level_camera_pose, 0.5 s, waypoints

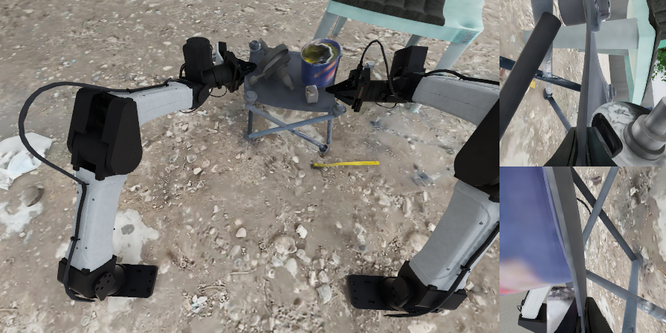R 238 402 451, -94 20 27, 17 98 -13, 4. L 6 404 555, 83 16 53, 22 -97 -5, 7. Camera 573, 0 90 45, 100 0 0
R559601363406520527517598487004 L502601389583516553522403495007

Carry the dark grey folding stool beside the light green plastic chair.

R560604364407523527520597484000 L501604388584518551522402498000
